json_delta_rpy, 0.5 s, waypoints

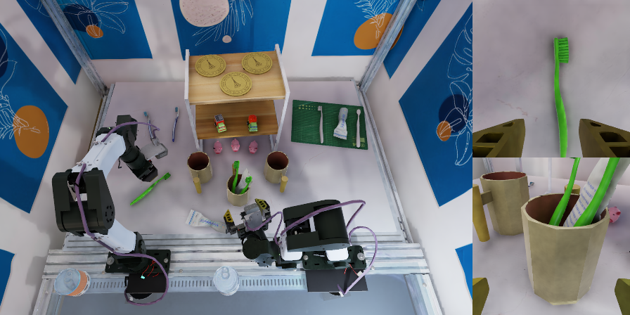R 150 -26 71, 92 36 -16, 36 -93 0, 93. L 285 302 89, 6 -13 -99, -74 -67 4, 38. Camera -164 -7 960, 50 0 -87, -2 -100 -1

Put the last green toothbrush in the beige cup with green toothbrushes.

{"right": {"position": {"x": 0.0, "y": -0.1, "z": -0.2}, "rotation": {"roll": -0.1, "pitch": 0.0, "yaw": 0.0}}, "left": {"position": {"x": 9.7, "y": -19.4, "z": -9.1}, "rotation": {"roll": 16.5, "pitch": 13.0, "yaw": 7.6}, "grip": 0.42}}
